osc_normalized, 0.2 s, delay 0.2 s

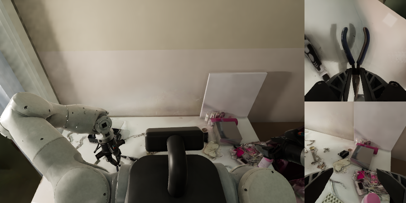R 252 -405 245, 76 30 -58, 38 -93 1, 80. L 303 231 37, -25 -18 -95, -62 79 2, 13. Camera -191 43 876, 75 1 -67, -1 -100 -1

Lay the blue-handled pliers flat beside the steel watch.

[0.000, 0.000, 0.000, 0.000, 0.000, 0.000, -1.00, -0.027, 0.044, 0.006, 0.000, 0.000, 0.000, 1.00]
